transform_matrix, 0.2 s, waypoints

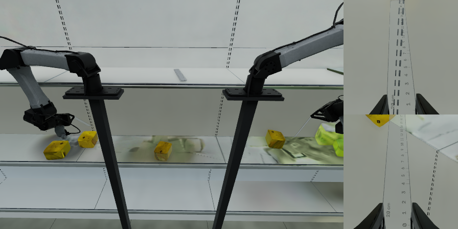R 73 -672 -132, 71 20 -68, -48 84 -25, 27. L 225 603 -250, 94 -8 -33, 5 99 -9, 27. Camera -614 -1 255, 87 1 -50, 1 -100 0
right matrix: -0.518 -0.479 0.709 0.073 -0.499 0.842 0.204 -0.672 -0.694 -0.248 -0.676 -0.132; gripper: 0.027
left matrix: -0.340 0.055 0.939 0.225 -0.065 0.995 -0.082 0.603 -0.938 -0.089 -0.334 -0.250; gripper: 0.027

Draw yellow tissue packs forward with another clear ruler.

right matrix: -0.447 -0.221 0.867 0.135 -0.219 0.967 0.133 -0.702 -0.868 -0.130 -0.480 -0.178; gripper: 0.016
left gripper: 0.015
